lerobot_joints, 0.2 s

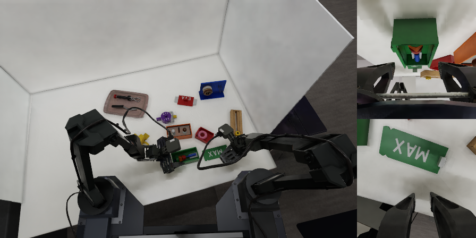R joints 19 -10 72 5 25 -14, 145 -230 69, 3 7 -100, 49 -87 -5, 19. L joints -47 19 61 38 -39 -8, 168 -6 60, 13 -73 -68, 99 17 1, 67. Camera -118 6 942, 47 -2 -88, -5 -100 -1
{"right_j1.pos": 19.3, "right_j2.pos": -10.5, "right_j3.pos": 71.8, "right_j4.pos": 5.4, "right_j5.pos": 25.2, "right_j6.pos": -14.4, "right_grip.pos": 28, "left_j1.pos": -46.9, "left_j2.pos": 18.7, "left_j3.pos": 61.1, "left_j4.pos": 37.9, "left_j5.pos": -39.3, "left_j6.pos": -7.7, "left_grip.pos": 100}

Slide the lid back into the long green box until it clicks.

{"right_j1.pos": 15.9, "right_j2.pos": -5.1, "right_j3.pos": 68.1, "right_j4.pos": 0.8, "right_j5.pos": 24.9, "right_j6.pos": -4.0, "right_grip.pos": 27, "left_j1.pos": -46.9, "left_j2.pos": 18.7, "left_j3.pos": 61.1, "left_j4.pos": 37.9, "left_j5.pos": -39.3, "left_j6.pos": -7.7, "left_grip.pos": 100}
